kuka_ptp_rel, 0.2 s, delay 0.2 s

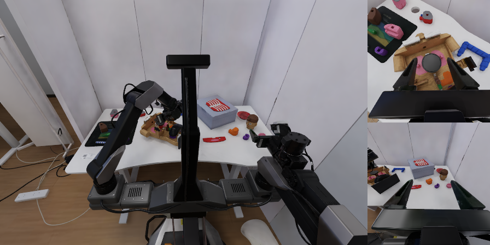R joints 0 1 -2 -2 0 -1, 130 -330 241, 100 1 -9, 1 -100 0, 92. L joints -42 133 -89 27 57 -72, 418 145 114, 63 51 -58, 63 -78 0, 70. Camera -367 25 673, 79 -2 -61, -3 -100 0

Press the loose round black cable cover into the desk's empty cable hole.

L: PTP_REL {A1 0.05, A2 1.05, A3 1.10, A4 -2.07, A5 0.08, A6 -0.04}
L: GRIP(69.8)
